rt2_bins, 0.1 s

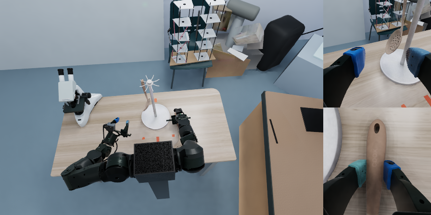R 395 -171 12, 48 1 -88, 1 -100 -1, 23. L 296 170 270, 89 -43 -17, -43 -90 4, 54. Camera -174 -26 1219, 49 -3 -87, -11 -99 -2

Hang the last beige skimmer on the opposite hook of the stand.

0 128 128 128 128 128 128 255 128 128 128 128 128 128 104
